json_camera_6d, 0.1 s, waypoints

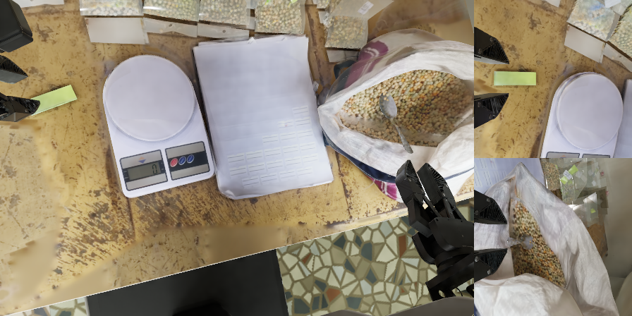R 302 22 673, -7 -76 65, 95 15 29, 33. L -308 -95 582, 10 -4 99, 42 91 -1, 40. Camera 712, 27 -14 -95
{"right": {"position": [0.302, 0.022, 0.673], "rotation": [0.314, -0.633, -0.707, 0.946, 0.150, 0.286], "gripper": 0.033}, "left": {"position": [-0.308, -0.095, 0.582], "rotation": [0.900, -0.422, -0.106, 0.424, 0.906, -0.007], "gripper": 0.040}}

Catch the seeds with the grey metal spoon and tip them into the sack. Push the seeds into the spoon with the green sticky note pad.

{"right": {"position": [0.300, 0.030, 0.670], "rotation": [0.319, -0.619, -0.717, 0.945, 0.151, 0.290], "gripper": 0.033}, "left": {"position": [-0.308, -0.095, 0.582], "rotation": [0.901, -0.422, -0.105, 0.423, 0.906, -0.007], "gripper": 0.041}}
